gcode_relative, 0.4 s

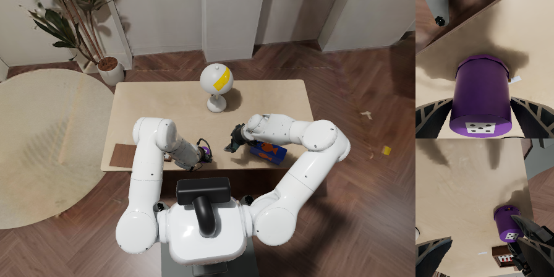R 437 -136 145, 23 45 -86, -89 45 0, 83. L 425 -11 49, 43 -29 -85, 54 84 -1, 63. Camera -133 0 1251, 47 -3 -88, -6 -100 0

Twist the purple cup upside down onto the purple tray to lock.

T1 G91 G1 X0.0 Y0.0 Z0.0 A0.0 B0.0 C0.0 S83.8
T2 G91 G1 X0.3 Y-0.2 Z-0.1 A0.0 B-0.2 C-16.2 S51.0
